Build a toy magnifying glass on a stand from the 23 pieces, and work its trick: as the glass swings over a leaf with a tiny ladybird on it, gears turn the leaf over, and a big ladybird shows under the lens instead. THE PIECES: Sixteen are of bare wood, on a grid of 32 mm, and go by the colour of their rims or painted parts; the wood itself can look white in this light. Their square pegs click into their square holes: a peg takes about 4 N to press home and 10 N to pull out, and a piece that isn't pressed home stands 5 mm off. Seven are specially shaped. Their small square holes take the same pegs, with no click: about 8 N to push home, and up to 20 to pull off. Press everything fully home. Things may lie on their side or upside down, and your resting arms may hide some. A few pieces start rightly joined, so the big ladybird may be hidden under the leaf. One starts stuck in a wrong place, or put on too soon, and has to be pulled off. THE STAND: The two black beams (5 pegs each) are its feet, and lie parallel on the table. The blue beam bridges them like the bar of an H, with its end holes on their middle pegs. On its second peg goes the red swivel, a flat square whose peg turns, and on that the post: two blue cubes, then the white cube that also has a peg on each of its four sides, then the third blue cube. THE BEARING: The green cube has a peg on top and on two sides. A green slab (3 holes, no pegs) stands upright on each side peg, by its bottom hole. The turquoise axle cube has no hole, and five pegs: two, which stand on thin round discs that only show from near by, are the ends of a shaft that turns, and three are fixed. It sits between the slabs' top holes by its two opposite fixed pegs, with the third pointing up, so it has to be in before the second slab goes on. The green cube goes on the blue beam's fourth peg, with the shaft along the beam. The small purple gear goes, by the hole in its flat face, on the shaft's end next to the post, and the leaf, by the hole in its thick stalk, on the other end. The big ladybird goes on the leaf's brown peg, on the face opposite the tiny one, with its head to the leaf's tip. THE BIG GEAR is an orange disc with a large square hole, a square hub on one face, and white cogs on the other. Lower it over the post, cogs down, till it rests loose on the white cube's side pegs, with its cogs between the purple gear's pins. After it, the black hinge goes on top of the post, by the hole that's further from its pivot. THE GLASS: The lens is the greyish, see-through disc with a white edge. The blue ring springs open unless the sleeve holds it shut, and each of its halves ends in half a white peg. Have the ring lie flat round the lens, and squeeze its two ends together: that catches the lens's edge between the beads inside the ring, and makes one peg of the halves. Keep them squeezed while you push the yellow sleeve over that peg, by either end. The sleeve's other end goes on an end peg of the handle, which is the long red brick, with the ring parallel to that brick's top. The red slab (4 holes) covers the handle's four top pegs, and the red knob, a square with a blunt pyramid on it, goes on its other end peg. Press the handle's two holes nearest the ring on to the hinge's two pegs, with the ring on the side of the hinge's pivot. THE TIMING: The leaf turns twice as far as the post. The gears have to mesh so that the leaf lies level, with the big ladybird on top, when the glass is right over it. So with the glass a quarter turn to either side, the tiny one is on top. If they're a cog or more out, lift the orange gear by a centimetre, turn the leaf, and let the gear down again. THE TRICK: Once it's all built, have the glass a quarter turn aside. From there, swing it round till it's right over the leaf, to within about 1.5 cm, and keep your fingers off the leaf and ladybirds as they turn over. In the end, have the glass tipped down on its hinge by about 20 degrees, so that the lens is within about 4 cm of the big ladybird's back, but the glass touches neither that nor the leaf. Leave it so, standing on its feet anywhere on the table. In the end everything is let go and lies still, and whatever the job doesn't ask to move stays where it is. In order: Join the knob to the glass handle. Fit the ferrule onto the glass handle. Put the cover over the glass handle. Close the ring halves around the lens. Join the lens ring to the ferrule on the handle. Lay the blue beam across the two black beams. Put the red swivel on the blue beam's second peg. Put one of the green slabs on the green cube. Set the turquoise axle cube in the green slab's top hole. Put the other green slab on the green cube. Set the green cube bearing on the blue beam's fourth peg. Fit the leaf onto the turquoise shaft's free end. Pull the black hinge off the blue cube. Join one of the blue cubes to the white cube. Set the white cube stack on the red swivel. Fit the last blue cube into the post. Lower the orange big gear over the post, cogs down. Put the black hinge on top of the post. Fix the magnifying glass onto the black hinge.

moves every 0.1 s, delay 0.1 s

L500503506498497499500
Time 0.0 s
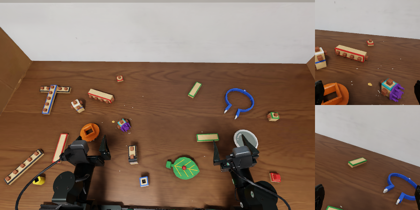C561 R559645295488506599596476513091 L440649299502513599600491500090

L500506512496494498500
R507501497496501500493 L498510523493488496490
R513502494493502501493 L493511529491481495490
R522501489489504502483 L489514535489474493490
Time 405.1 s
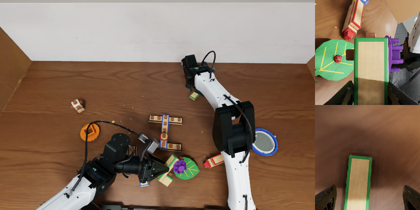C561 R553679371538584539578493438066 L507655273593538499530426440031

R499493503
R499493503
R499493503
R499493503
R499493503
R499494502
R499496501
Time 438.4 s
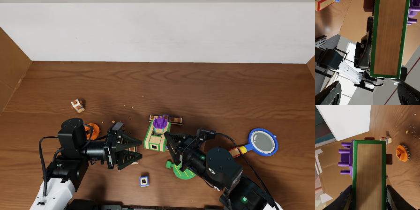C561 R505629292429526565500593463031 L487630281600507504504410544056

L495501517503491504500
L495501517503491504500
L495501517503491504500
L495501516503492504500
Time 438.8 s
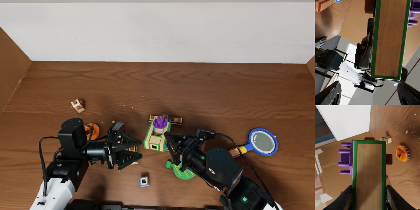C561 R505629292429526565500593463031 L487630282600507505504410544056

L495501516502492504500
L495501516503492504500
L495500516503492504500
L495500517503492503500
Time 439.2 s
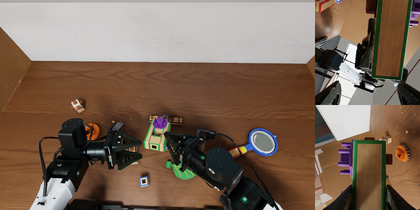C561 R505629292429526565500593463031 L487631281600507505504410544056

L495500517503492503500
L495500516502492503500
L495502515500492504500
L495502515500492504500
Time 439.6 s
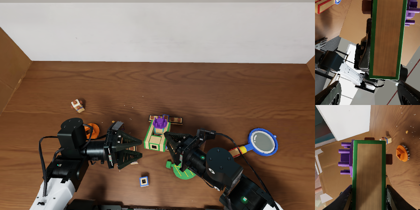C561 R505629292429526565500593463031 L487630282600507505504409542056

L495501516502492504500
L495499517504492503500
L495499517504492503500
L495500516502492503500
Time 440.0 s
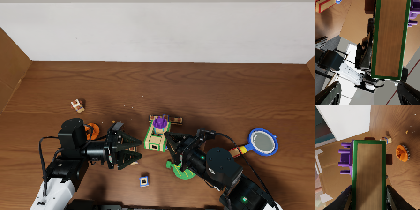C561 R505629292429526565500593463031 L487630282600507505504409542056

L495502515500492503500
L495499518502491504500
L494497521504490504500
L494497521504490504500
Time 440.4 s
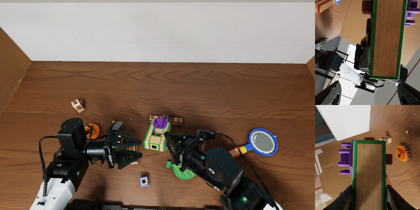C561 R505629292429526565500593463031 L487630282600507505504409542056

L494497521504491504500
L495499517502492504500
L495500514501492503500
L495502512501493503500
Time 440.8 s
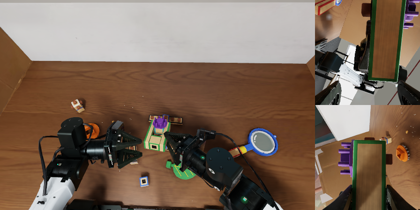C561 R505629292429526565500593463031 L487630283600507506504409542056

L495502512501493503500
L495502512501493503500
L495501513501493503500
L495501513501493503500
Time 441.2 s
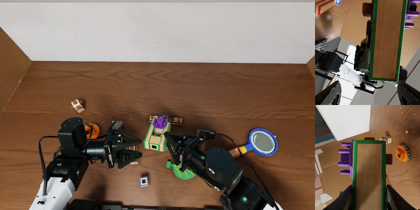C561 R505629292429526565500593463031 L487630282600507506504410543056

L495501513502493503500
L495501513502493503500
L495501513502493503500
L495501513502493503500
L496501513502493503500
L496501513502493503500
L496501512502493503500
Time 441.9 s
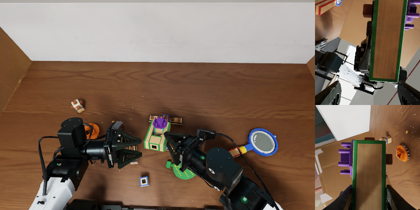C561 R505629292429526565500593463031 L487630283599508507504410543056

L496501511502494503500
L496501511502494503500
L497500510502494502500
L497500511502494502500
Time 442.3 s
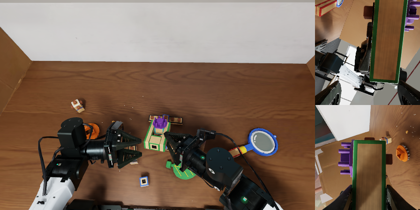C561 R505629292429526565500593463031 L487630283599508507504410542056

L497501510500494502500
L497504509499494503500
L497504509499494503500
L497503509500495503500
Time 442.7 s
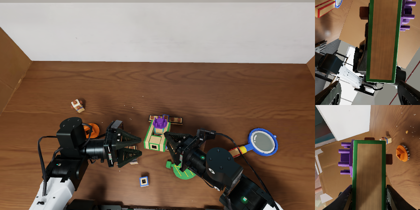C561 R505629292429526565500593463031 L487630283599508508504409542056

L497502509502495502500
L497500510503495502500
L497501510502495502500
L497502509500495502500
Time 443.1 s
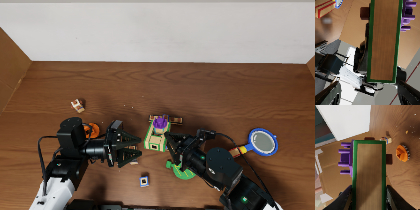C561 R505629292429526565500593463031 L487630283599508508504409541056

L497502509500495502500
L497502509500495502500
L496502512500493503500
L494501515501492503500
L494500516502491504500
L494499517502491504500
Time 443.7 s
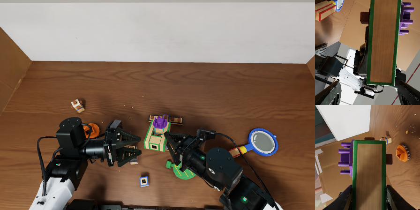C561 R505629292429526565500593463031 L486630285599509511504409542056

L494498517503491504500
L495497516503492503500
L496496513503494503500
L497496511502495502500
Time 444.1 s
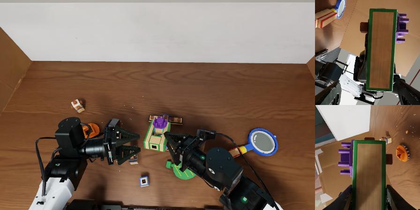C561 R505629292429526565500593463031 L485631287598511515504409541056

L497496510501496502500
L497496510502496502500
L497496509502496502500
L497496509502496502500
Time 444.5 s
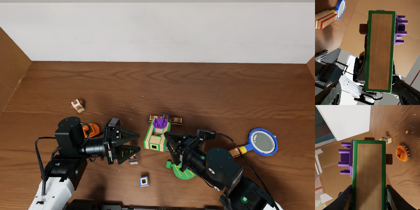C561 R505629292429526565500593463031 L485631287598511516504409541056

L497496509502496502500
L497496509502496502500
L497496509503496502500
L497496509503496502500
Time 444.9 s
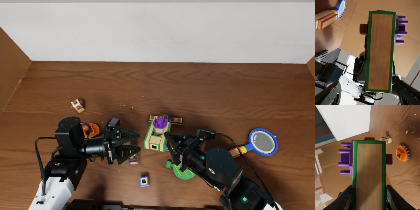C561 R505629292429526565500593463031 L485631287598511516504409542056

L497496509503496502500
L497496509503496502500
L497496509503496502500
L498497507502497501500
L499498505
L499499503
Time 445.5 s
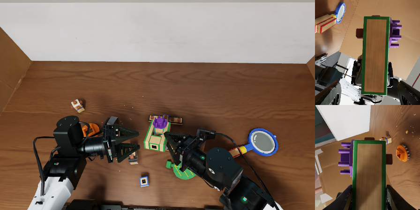C561 R505629292429526565500593463031 L485630289598512519504408540056

L499500502
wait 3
R504493499502499497490 L501499501
R508487498504497494490 L501499500
R509478498510493490490
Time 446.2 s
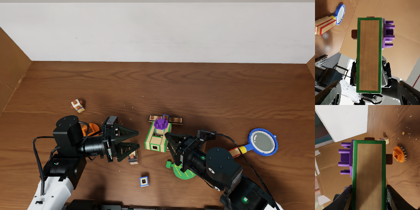C561 R507632291430530565503592461031 L484630289597512519504408539056

R506466498515489488490
R502468497518484485490
R500475497518481481490
R498479497519479480490
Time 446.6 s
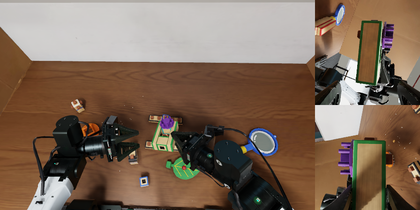C561 R512628292432537563520592467031 L484630290597512520504408539056

R497479496520477480490
R495482496521476481490
R495484496521475481490
R493485496521474482490
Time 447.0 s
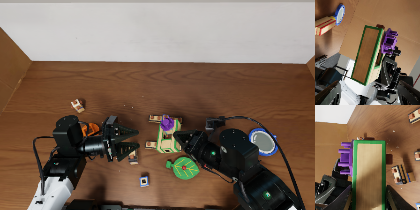C561 R513626291430545555545588485031 L484630290597512520503408540056

R492487496522473483490
R491489497522473484490
R491493496522472485490
R489494497522472486490 L500501502500501503507
